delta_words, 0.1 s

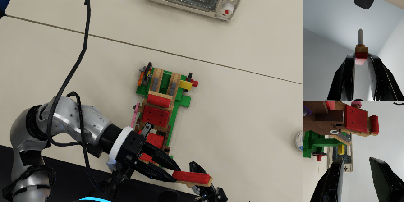R 94 654 26, -44 -1 90, 1 -100 -1, 31. L 34 491 9, 88 -1 -48, 44 39 81, 15. Camera 808, 0 97 26, 100 0 0

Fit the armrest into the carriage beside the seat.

R right 0 tipaway 0 open 1 L right 1 down 30 away 3 tipaway 9 tipleft 7 close 15
